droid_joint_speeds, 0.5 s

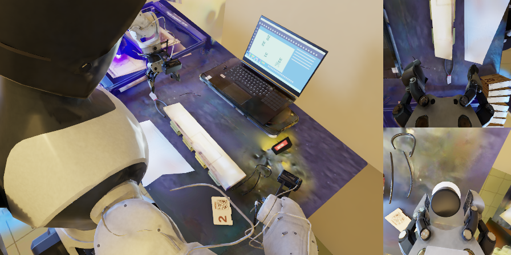R joints 20 -20 -51 -107 5 18 20, 421 -335 36, 48 14 -87, 28 -96 0, 85. L joints 132 54 -95 -93 38 -39 28, 393 273 164, -3 -50 -87, -100 7 0, 103. Camera 6 -379 915, 37 46 -81, 78 -63 0

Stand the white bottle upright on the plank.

[0.05, 0.12, 0.13, -0.10, -0.09, 0.03, 0.23, 0.62, 0.00, 0.00, 0.00, 0.00, 0.00, 0.00, 0.00, 0.14]
